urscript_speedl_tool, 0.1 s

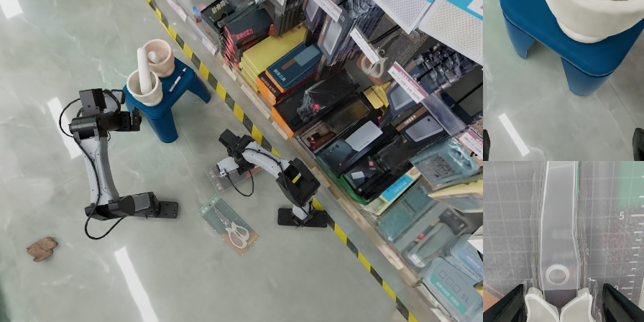R -40 1212 309, -10 99 -2, -49 -3 87, 54. L -433 960 414, 3 88 47, 100 -1 -5, 98. Camera 1271, -3 97 26, 100 3 0

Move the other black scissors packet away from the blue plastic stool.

speedl(in_tool([-0.050, -0.089, 0.092, 0.30, -0.04, -0.11]), a=5) # right
rq_move(222) # right
speedl(in_tool([0.000, 0.000, 0.000, 0.00, 0.00, 0.00]), a=5) # left
rq_move(0) # left
